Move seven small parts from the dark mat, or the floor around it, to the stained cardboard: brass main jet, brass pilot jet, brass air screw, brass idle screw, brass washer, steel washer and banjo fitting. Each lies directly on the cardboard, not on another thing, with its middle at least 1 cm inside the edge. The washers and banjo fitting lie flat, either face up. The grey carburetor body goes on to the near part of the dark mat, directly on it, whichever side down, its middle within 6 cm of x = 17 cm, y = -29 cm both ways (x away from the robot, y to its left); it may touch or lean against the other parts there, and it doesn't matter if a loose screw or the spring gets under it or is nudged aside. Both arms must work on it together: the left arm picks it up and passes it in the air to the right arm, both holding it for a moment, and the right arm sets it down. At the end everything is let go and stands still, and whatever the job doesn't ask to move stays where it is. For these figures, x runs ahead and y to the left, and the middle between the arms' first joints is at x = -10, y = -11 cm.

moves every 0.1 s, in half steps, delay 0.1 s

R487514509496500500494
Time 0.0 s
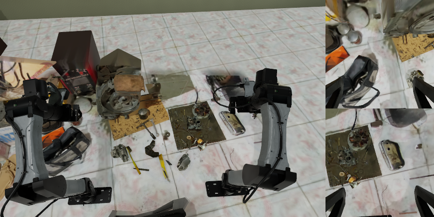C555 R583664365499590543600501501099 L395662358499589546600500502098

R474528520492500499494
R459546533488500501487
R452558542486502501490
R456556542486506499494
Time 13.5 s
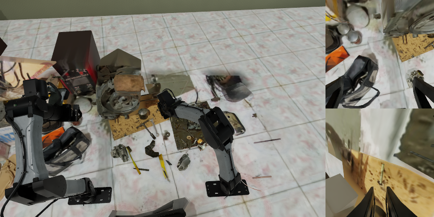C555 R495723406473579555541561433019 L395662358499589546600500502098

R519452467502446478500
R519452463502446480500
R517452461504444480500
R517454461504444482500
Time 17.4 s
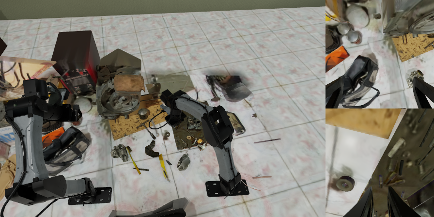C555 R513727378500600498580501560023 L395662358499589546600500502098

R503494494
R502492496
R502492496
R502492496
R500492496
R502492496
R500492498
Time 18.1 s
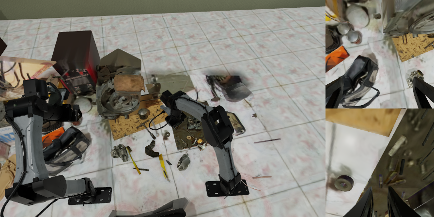C555 R514727377500600498580501560023 L395662358499589546600500502098

R500490498
R500490498
R500490498
R500490498
R500490498
R500490498
R500490498
R500490498
R498488500
R498490502
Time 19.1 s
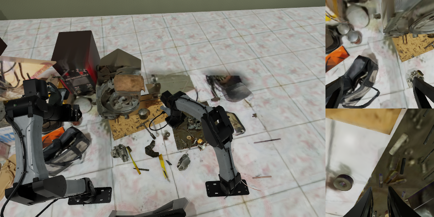C555 R514727377501600498579501561023 L395662358499589546600500502098

R498492502
R500492502
R500492502
R500498502
R500504502
R502508502
R502510504
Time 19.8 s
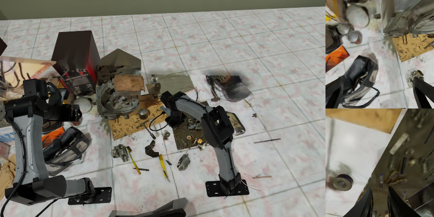C555 R514728376501600498579501561023 L395662358499589546600500502098

R502508504
R499510506
R499512506
R499510508
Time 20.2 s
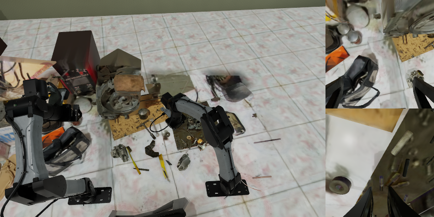C555 R514730376501600498579501561023 L395662358499589546600500502098

R499512506
R499516506
R502516504
R502518504
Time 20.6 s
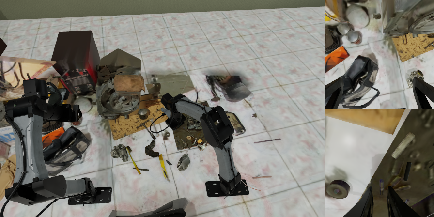C555 R514732376500600499579501562023 L395662358499589546600500502098

R501520506
R502524504
R502526504
R500500500
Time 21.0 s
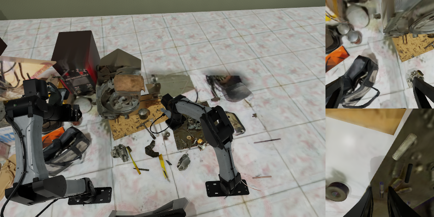C555 R514732377500600499579501562023 L395662358499589546600500502098

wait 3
R500502502500500500477
R498502502500500500477
R496502502500500502491
R496502500
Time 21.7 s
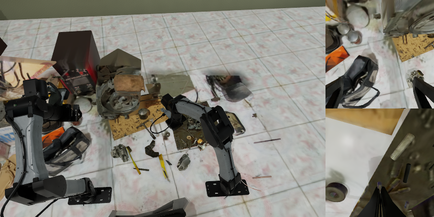C555 R515732377501600500579500562005 L395662358499589546600500502098

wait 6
R498482500500502502496
R498464500
R498450500501518510496
R496436502504532518496
R494434505508544525496
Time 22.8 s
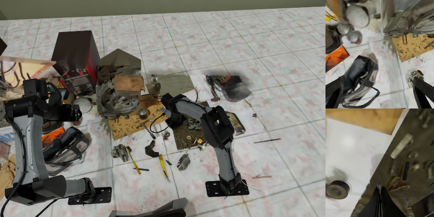C555 R514729377498600500581501558005 L395662358499589546600500502098

R493442507508550527496
R487464517506554527496
R478480528504554528496
R469490537506556529496
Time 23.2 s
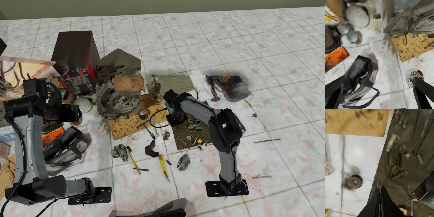C555 R512722377487599505591510539005 L395662358499589546600500502098

R462490543507556531496
R460490547509556531496
R458490551509556531496
R457490553509556531496
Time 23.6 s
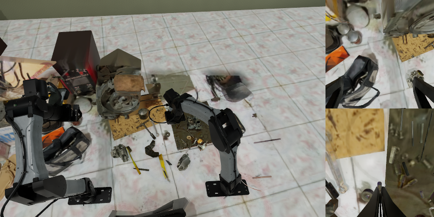C555 R507723382478597512597520516005 L395662358499589546600500502098

R459492555509556533496
R459496553509556531496
R460498551509556531496
R460496551511556531496
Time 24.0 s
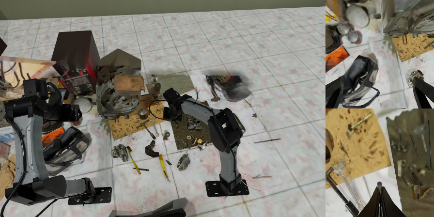C555 R502722387470593522594532492005 L395662358499589546600500502098

R460498547511556531496
R464498547511556531496
R468496549512558529496
R469494554514558529496
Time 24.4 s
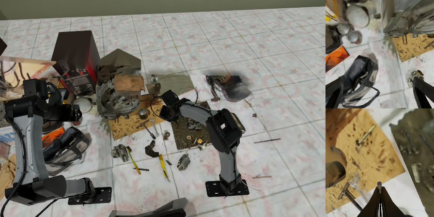C555 R497723390465589530586543474005 L395662358499589546600500502098

R471494554514558529496
R472500552514558529496
R474504552512558529496
R474506552512558527496
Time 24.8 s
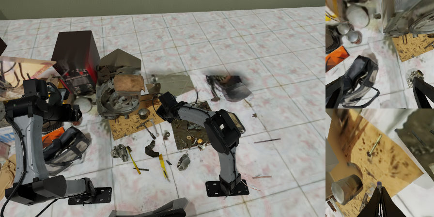C555 R491722395463581545569556454005 L395662358499589546600500502098

R477510552512560527496
R480508550512560527496
R480506550512560529496
R482508551512558527496
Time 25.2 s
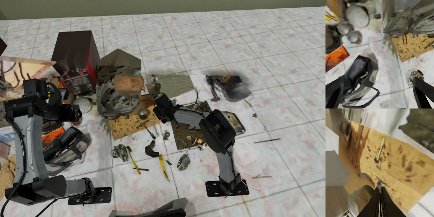C555 R488723399466577554551563442005 L395662358499589546600500502098

R484508551514556527496
R486512549512542521496
R488514547513530515496
R490518545511520509496
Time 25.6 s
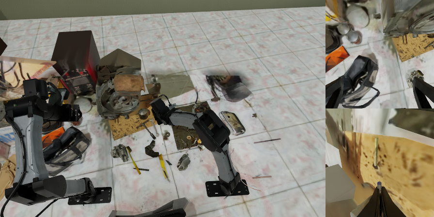C555 R485728402471574561533568434005 L395662358499589546600500502098

R492524542511514507496
R493516534510510505496
R495506530510508505496
R500502524508508503496
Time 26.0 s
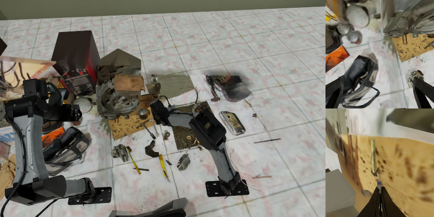C555 R484731404472571564528570434005 L395662358499589546600500502098

R502502522508508501496
R502502522506508501515
R502502522506508501515
R502504520506506501512
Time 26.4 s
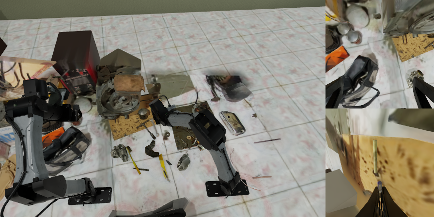C555 R484730405472571565527571435012 L395662358499589546600500502098

R505512514502506498500
R505512514502506498500
R505512514502506498500
R505490514502506498500
R505466514502506498500
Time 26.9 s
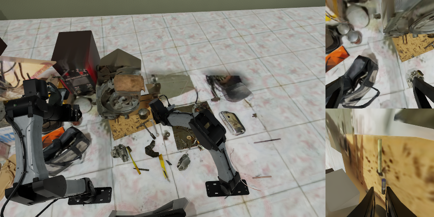C555 R483729406471570565527571435018 L395662358499589546600500502098

R509446507502504498500
R512428499502502496500
R515426491501490488500
R513420491504478480500
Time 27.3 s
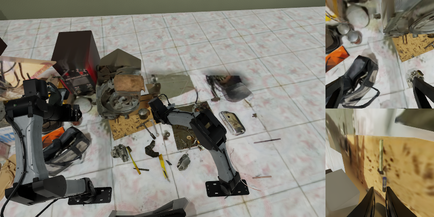C555 R485727404474573563530568433018 L395662358499589546600500502098

R515428491502466474500
R521446488499460470500
R534466483497458466500
R544474482497456466500
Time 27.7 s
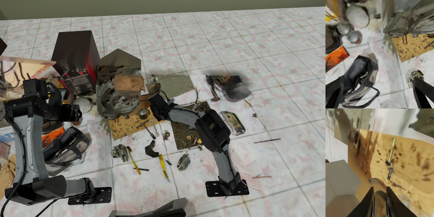C555 R486721402473577557550562439018 L395662358499589546600500502098

R548476484497456466500
R548476484497454468500
R546480484497454466505
R542480483497454468505
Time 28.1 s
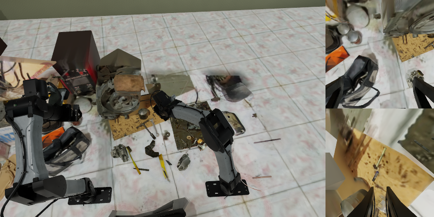C555 R493722399476584549571549449021 L395662358499589546600500502098

R537476485497452468500
R533470489499452468500
R531468491499452468500
R533472491499454468500
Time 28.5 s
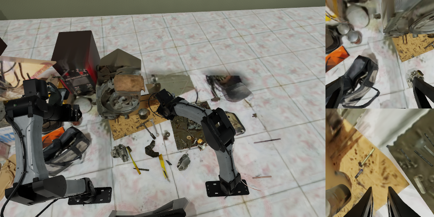C555 R498722397481589541586536463023 L395662358499589546600500502098

R535478489497454468500
R537486489495454465500
R537490491493454465500
R535496491493454463500
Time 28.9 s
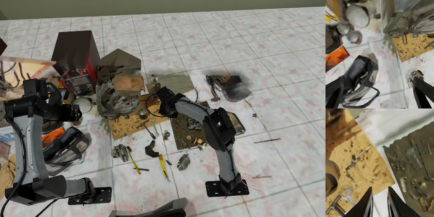C555 R502719395486593535597520485023 L395662358499589546600500502098

R535508493493456463500
R537522491491460461500
R533530495493472469500
R526528498496484480500
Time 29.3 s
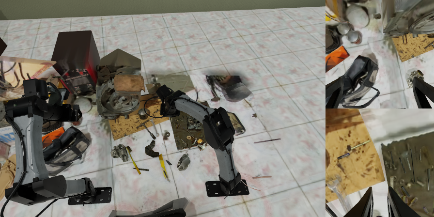C555 R505721393493595530600505505023 L395662358499589546600500502098

R522524502499492488500
R520524504501496492500
R520528504501498492500
R515524507
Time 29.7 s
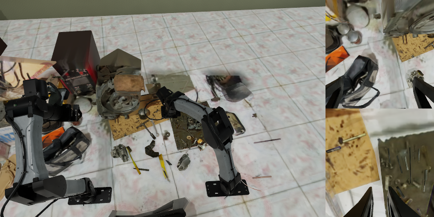C555 R507723392496596528600502509023 L395662358499589546600500502098

R511516509
R511512511
R511510509
R511510509
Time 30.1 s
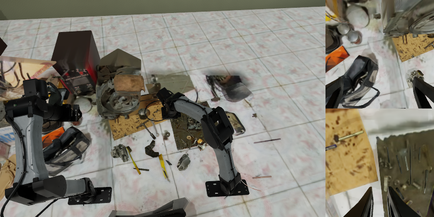C555 R507724392496596529600501509023 L395662358499589546600500502098

R511510509
R511510507
R511510507
R511510507
R511508507
R511508507
R511510507
R511510507
R511508507
R511508507
R511508507
R511510507
R511510507
R511508507
R509508507
R510508505
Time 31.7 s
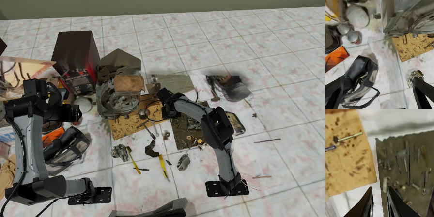C555 R507724393496596529600501509023 L395662358499589546600500502098

R508508505
R508508505
R508508505
R508508505
R508508505
R508508505
R506506503
R502506500
R500504500
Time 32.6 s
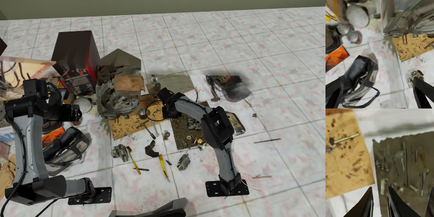C555 R508725393497595530600500509023 L395662358499589546600500502098

R500504500
R504508502498502500496
R506514503
R510518505498504500500
R510520505
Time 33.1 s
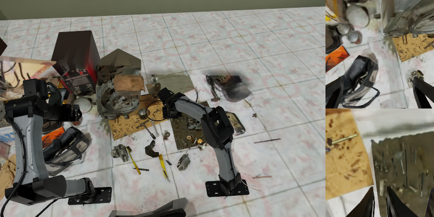C555 R509726394498596530600500508020 L395662358499589546600500502098

R510518505500506500500
R508516505
R504516504
R500518504
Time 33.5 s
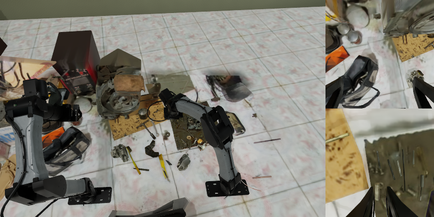C555 R510728394499596529600499507020 L395662358499589546600500502098

R498518504
R498520502
R500518502
R500516500
